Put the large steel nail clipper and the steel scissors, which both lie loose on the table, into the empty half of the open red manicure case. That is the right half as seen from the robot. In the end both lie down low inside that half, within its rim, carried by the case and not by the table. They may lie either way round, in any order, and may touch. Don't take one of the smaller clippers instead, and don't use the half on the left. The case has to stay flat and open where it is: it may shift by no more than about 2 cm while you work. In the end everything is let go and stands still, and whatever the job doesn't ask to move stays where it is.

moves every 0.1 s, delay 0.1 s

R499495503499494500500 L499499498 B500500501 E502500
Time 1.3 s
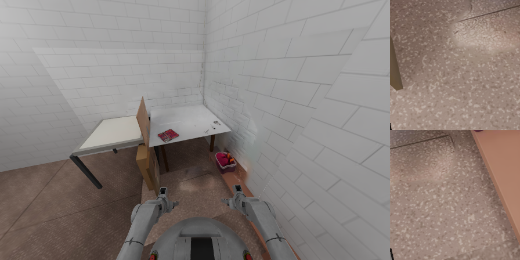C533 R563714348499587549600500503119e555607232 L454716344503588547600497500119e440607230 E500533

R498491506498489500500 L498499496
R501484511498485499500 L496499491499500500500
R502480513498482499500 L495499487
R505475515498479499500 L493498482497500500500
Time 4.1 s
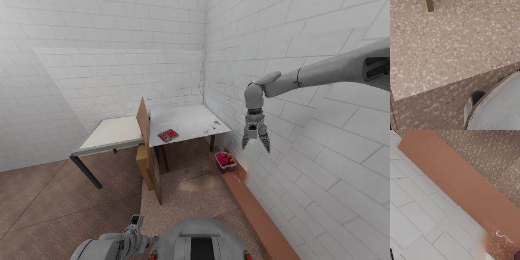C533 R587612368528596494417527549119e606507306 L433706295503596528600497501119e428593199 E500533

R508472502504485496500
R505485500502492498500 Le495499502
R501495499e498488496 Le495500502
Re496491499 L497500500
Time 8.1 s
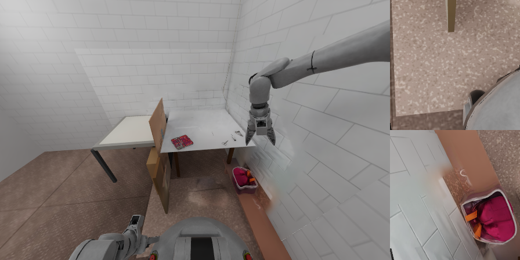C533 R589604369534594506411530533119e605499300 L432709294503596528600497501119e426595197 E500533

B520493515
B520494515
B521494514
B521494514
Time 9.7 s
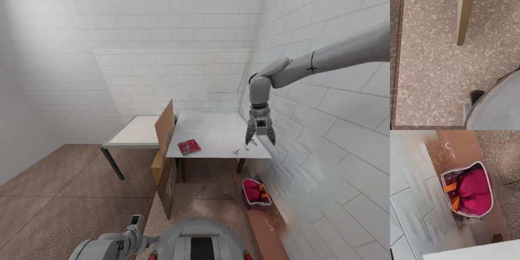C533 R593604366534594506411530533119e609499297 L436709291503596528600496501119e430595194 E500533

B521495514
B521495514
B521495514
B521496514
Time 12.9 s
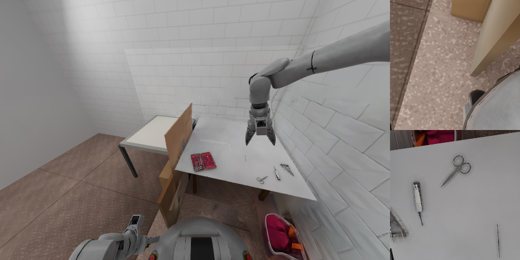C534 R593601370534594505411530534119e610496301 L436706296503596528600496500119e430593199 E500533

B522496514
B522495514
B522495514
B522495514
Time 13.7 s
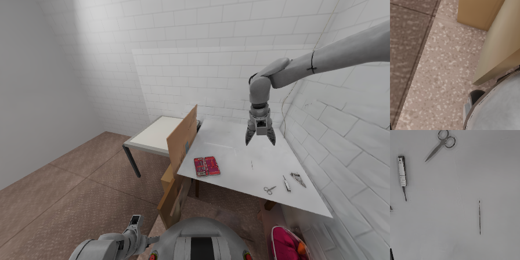C533 R593603370534594506411530533119e610498301 L437708295503596528600496501119e431595199 E500533

B507499503
hold
hold
hold
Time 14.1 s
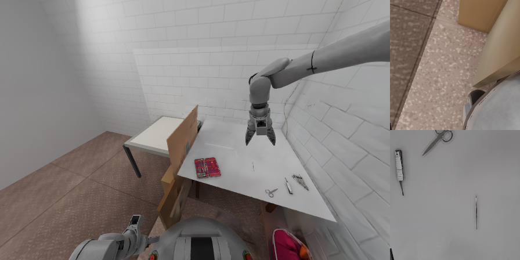C533 R596603369534594506411530533119e613498300 L440708294503596528600496501119e433595197 E500533

hold
R506504496500500500491
R511507493500500500491
R523515484500500502466e514493483
R533522478500501505470e522495474
R539524474500500509460
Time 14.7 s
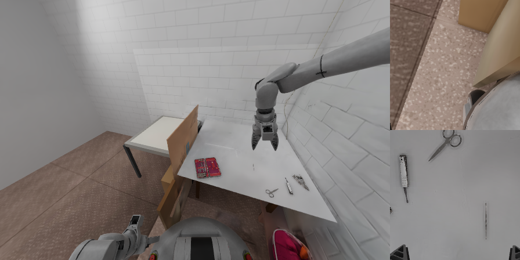C533 R603609364532595505410529533084e618498295 L440708294503596528600496501119e433595197 E500533

R543530470499501512463
R542536467498502515466
R542538468498501516486e535555456
R540539468498501514500e526558462
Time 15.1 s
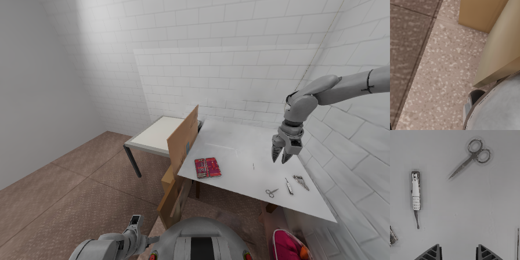C533 R622622352516599503407514533029e631507280 L440708294503596528600496501119e433595197 E500533

R537545465498503513500
R529538473498502509500
R523531480498501505500
R515522487
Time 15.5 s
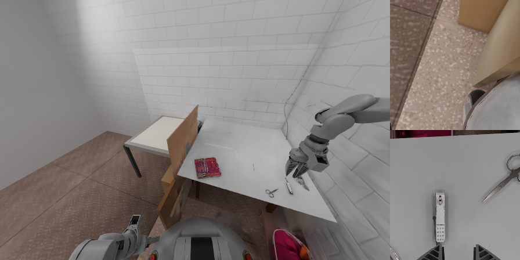C533 R636637342501600501406501534026e638524270 L440708294503596528600496501119e433595197 E500533

R509515490
R504507496
R501502499
hold
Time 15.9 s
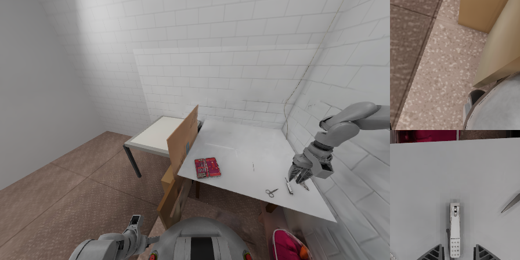C533 R639642338500600500406500534026e638527269 L440708294503596528600496501119e433595197 E500533

hold
R500503498
R499506494
R499514490
R499521486
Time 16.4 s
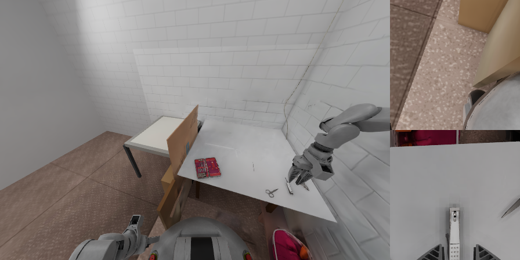C533 R639644337500600500406500534026e639528267 L440708294503596528600496501119e433595197 E500533

R499523489
R499522494
R500519496
R500516498
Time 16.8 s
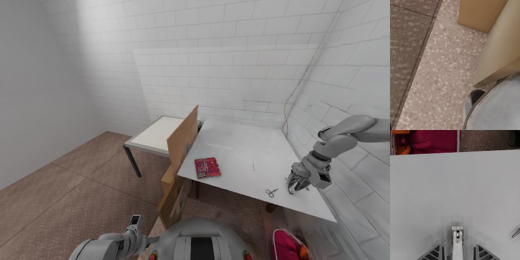C533 R638652333500600500406500534026e639531265 L440708294503596528600496501119e433595197 E500533

R501511500
R501506501
R502502502
R501501502
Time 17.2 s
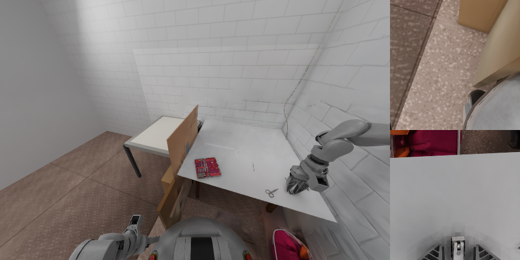C533 R638656332500600499406500534026e639532266 L440708294503596528600496501119e433595197 E500533

R501500502501500500495
R501500502501500500495
R500500502501500500490
R500499502501500500490
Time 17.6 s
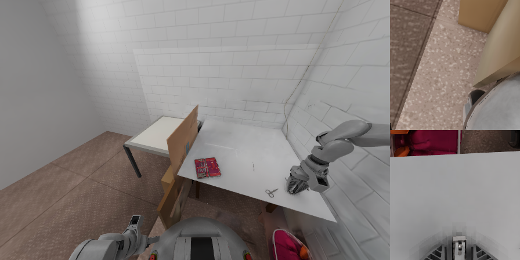C533 R638656332500600500406500534019e639532265 L440708294503596528600496501119e433595197 E500533

R501499502501500500491
R501500501500500500494
R500500501500500500495
R500500500500501500495
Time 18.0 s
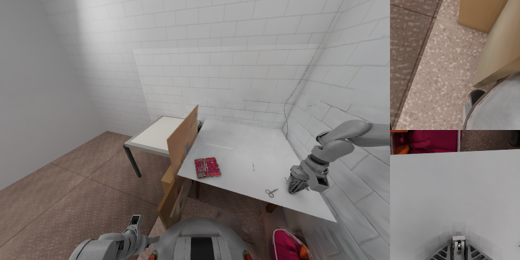C533 R639656333500600500406500534011e639532265 L440708294503596528600496501119e433595197 E500533

R499500500500501500505
hold
hold
hold
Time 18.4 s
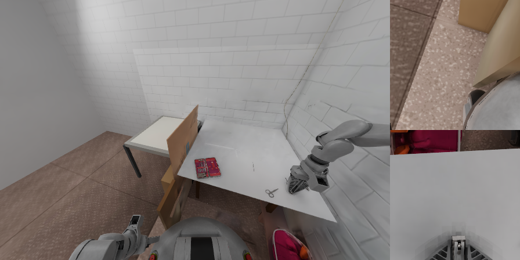C533 R639656333500600500406500534011e639532265 L440708294503596528600496501119e433595197 E500533

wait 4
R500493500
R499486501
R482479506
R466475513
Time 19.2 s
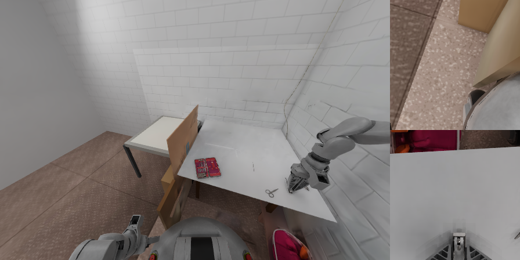C533 R637652334500600500406500535007e639531266 L440708294503596528600496501119e433595197 E500533

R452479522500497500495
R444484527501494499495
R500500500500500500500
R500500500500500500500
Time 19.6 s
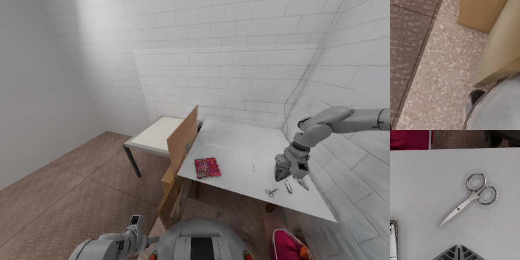C533 R619644341500600501405499532000e638525272 L440708294503596528600496501119e433595197 E500533

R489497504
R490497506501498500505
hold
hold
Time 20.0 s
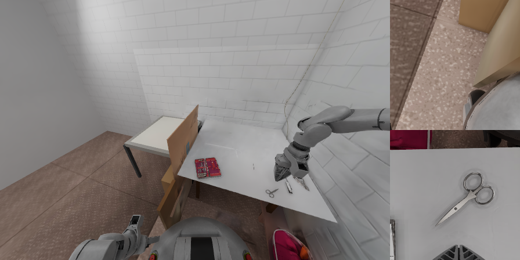C533 R619644342499600501405499532000e638525272 L440708294503596528600496501119e433595197 E500533

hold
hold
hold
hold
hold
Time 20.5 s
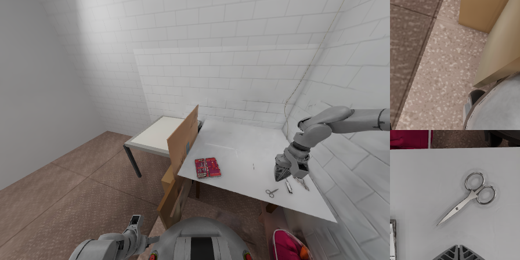C533 R619644341500600501405499532000e638525271 L440708294503596528600496501119e433595197 E500533

R506500499
R513501498
R526501495499501500517
R537502493499502500517
R539503492499502500522
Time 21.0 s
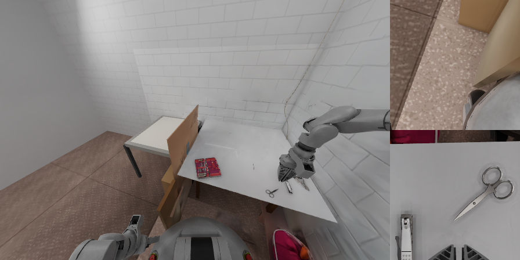C533 R625645341500600501405499532005e638526270 L440708294503596528600496501119e433595197 E500533

R535503492498503500513
R524502494498502500507
R516501496
R507501497
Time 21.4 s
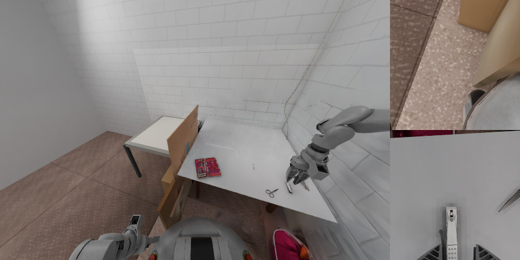C533 R639646339500600500406500535026e638527270 L440708294503596528600496501119e433595197 E500533

R502500498
hold
hold
hold
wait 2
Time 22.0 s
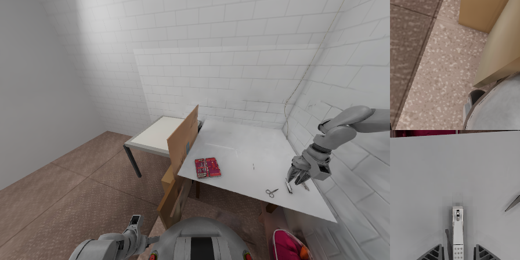C533 R640646339500600500406500535027e638528270 L440708294503596528600496501119e433595197 E500533

hold
R498503495
R496507490
R496514487
R496519487501500499500
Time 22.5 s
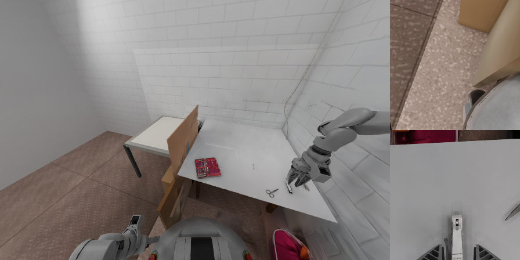C533 R639648336500600499406500534027e638529268 L440708294503596528600496501119e433595197 E500533

R498519491
R499517497
R501513498
R501509499
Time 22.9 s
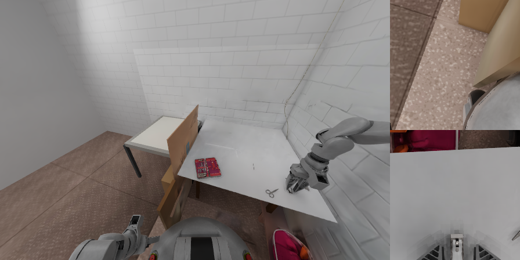C533 R638654333500600500406500534027e639531265 L440708294503596528600496501119e433595197 E500533

R501504501
R502501502
R502500502500500500495
R501500501500500500495
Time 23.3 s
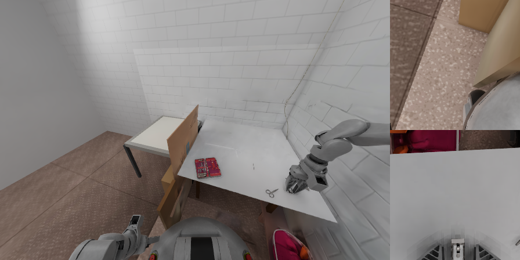C533 R638656333500600500406500534026e639532266 L440708294503596528600496501119e433595197 E500533

R500500500500500500490
R500500500500500500490
R500500500500500500491
R500500500500500500493
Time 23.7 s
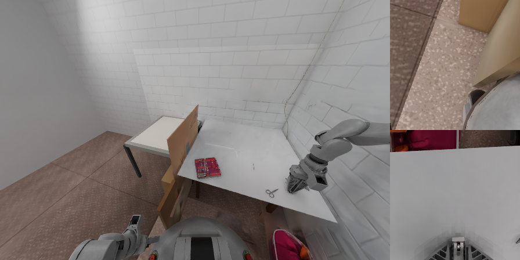C533 R638656333500600500406500534012e639531266 L440708294503596528600496501119e433595197 E500533

R500500500500500500494
R500500500500500500495
R500500500500500500495
R500500500500500500495
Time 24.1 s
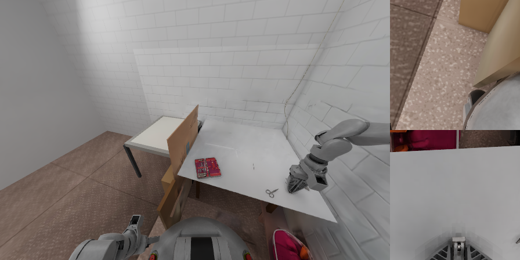C533 R638656333500600500406500534011e639531266 L440708294503596528600496501119e433595197 E500533

R500500500500500500505
hold
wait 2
R500493500
R499486501
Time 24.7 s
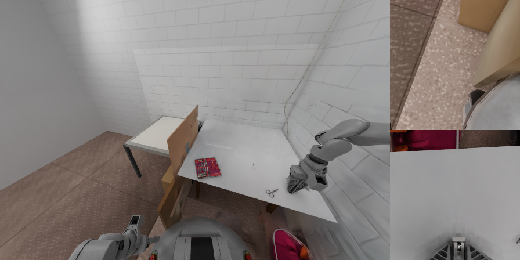C533 R638655334501600500406501534011e639531267 L440708294503596528600496501119e433595197 E500533

R481479507
R465475513
R451479522501497500500
R443484527501495500500
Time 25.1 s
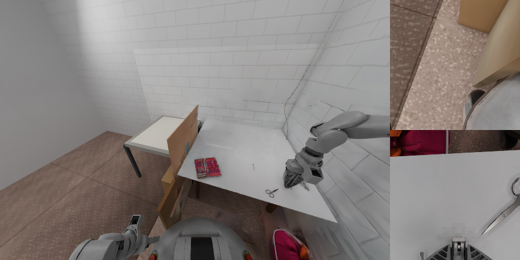C533 R631648336500600499406500535011e639529267 L440708294503596528600496501119e433595197 E500533

R438489528500492500500
R439494525499490499500
R438498524499489499500
R438500524500488499500e474495544
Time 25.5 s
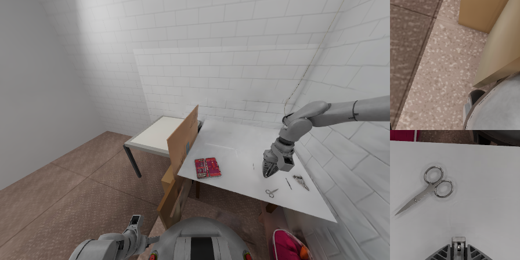C533 R603642349500600500403500523011e632521283 L440708294503596528600496501119e433595197 E500533

R437502523499487499500e470500544
R438505520498487499500
R438506521499487499500
R436506522499487500500
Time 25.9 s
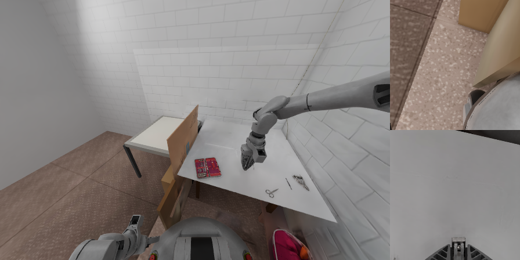C533 R578641360501600501400500506011e619520301 L440708294503596528600496501119e433595197 E500533

R436507523499489500500
R436508522499490500500
R437510521499492500500
R439511520499494500500
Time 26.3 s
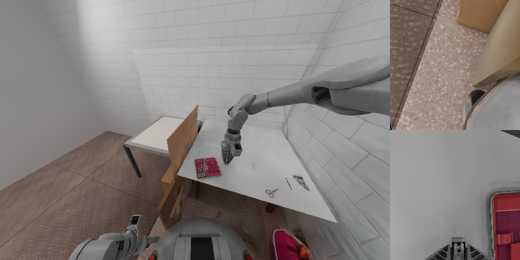C533 R555643370500600501400500492011e602523314 L440708294503596528600496501119e433595197 E500533

R450511515499496500500
R460512511e456531509
R473510507e468525504
R484510501
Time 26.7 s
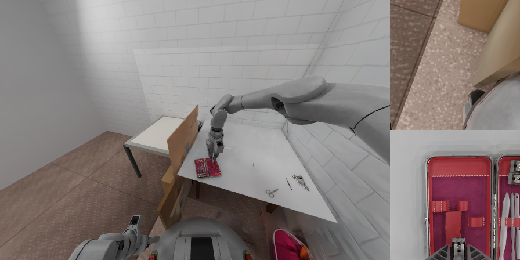C533 R535645378500600502401500487011e582533321 L440708294503596528600496501119e433595197 E500533

R492504499
R496502498
R498500498
R498500498
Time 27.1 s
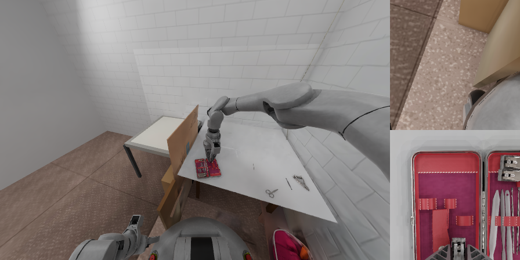C533 R531648379501600501401501487011e577537321 L440708294503596528600496501119e433595197 E500533

R498500499
hold
hold
hold
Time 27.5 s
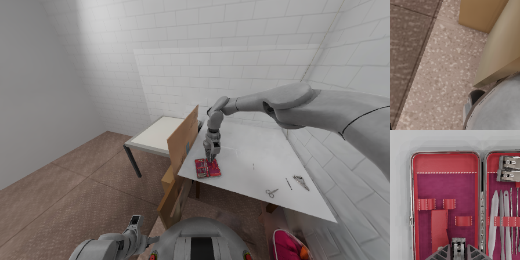C533 R531648379500600501401500487011e577537321 L440708294503596528600496501119e433595197 E500533

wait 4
R500503494
R501507489
R503511492
R505515496
R504513499
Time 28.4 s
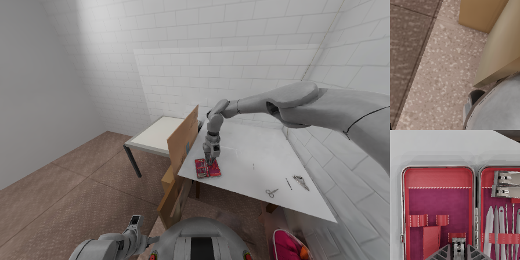C533 R530651374500600500401500486011e579536321 L440708294503596528600496501119e433595197 E500533

R504510500
R504506501
R504503502
R503502502500499499514
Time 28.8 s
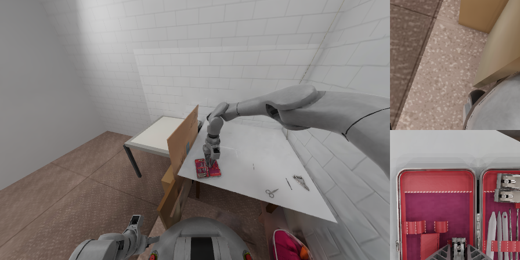C533 R530654374499600500401499487011e580538321 L440708294503596528600496501119e433595197 E500533

R503502502500499499507
R503502501
R503501501
R503501501
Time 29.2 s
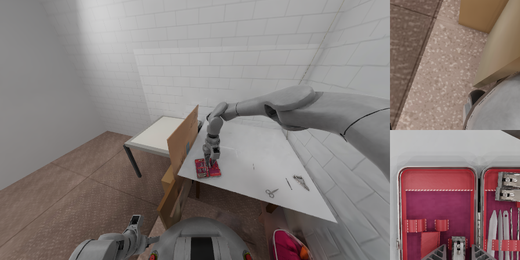C533 R530654374500600500401500486018e579538321 L440708294503596528600496501119e433595197 E500533

R502500501
hold
hold
hold
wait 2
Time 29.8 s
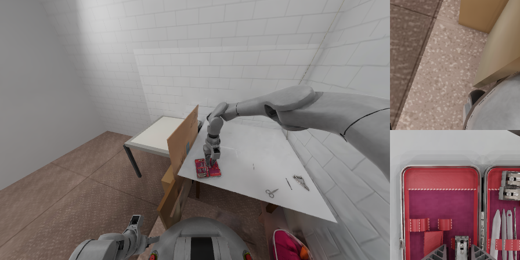C533 R530654374500600500401500486018e579538321 L440708294503596528600496501119e433595197 E500533

hold
R500493499
R500487499
R515479493
R529474486500502500500
R546478480501510501506
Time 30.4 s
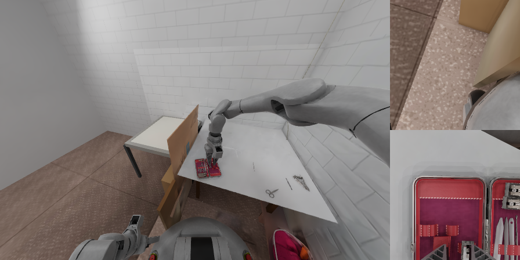C533 R534649371501600499401501485018e585533320 L440708294503596528600496501119e433595197 E500533

R554483475501516501506
R558488473501525501514
R556491474501531501512e562492458
R553494475501534501516e556500455
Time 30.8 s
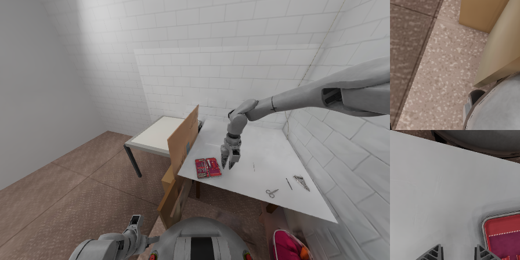C534 R552643358501600499401501511030e604522307 L434707292503596528600496501119e427594195 E500533

R550497475501535501511
R548497476501536501511
R547498477501536501507
R550500476501536501500
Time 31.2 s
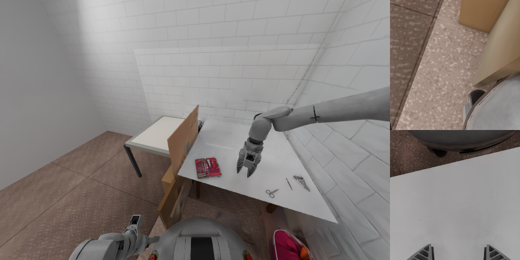C534 R573644347501600500418501557047e623523288 L434707292503596528600496501119e427594195 E500533

R552500474500535501500
R551501474501530501500
R550503476501525501500
R540503481501517502500e506521453
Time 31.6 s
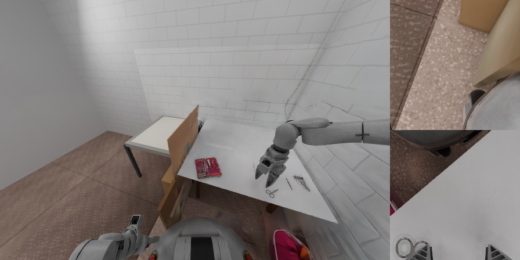C534 R596646335501600499450502587048e632530266 L434707292503596528600496501119e427594195 E500533

R532503486501510501500e502505467
R519494502503504501500
R512489513505502500500
R506493508503501500500
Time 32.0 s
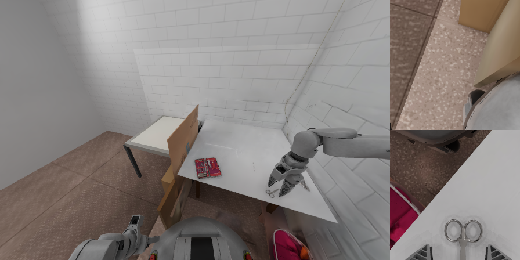C534 R607648327500600497462502592048e634534253 L434707292503596528600496501119e427594195 E500533

R501496505
R499499502
hold
hold
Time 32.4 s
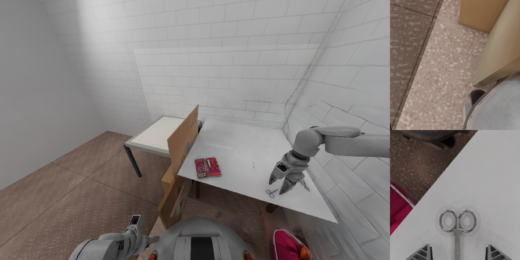C534 R608647329500600499462501592048e634533253 L434707292503596528600496501119e427594195 E500533

hold
R495501498
R491503497
R488508495
R487511493500502500500
R491511496
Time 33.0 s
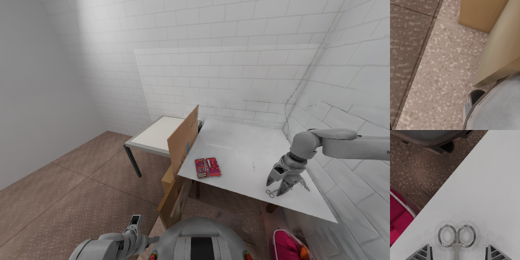C534 R605649328500600499462500593048e634534253 L434707292503596528600496501119e427594195 E500533

R495511496e501488510
R498509496e501489509
R501505498
R500502500
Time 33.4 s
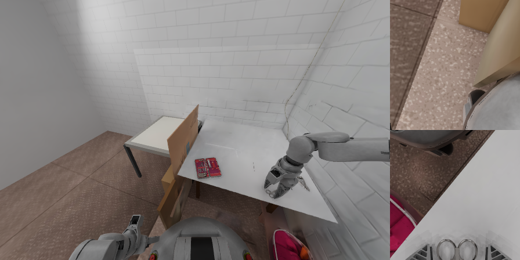C534 R602653326500600500463500593048e634531256 L434707292503596528600496501119e427594195 E500533

hold
hold
hold
hold
hold
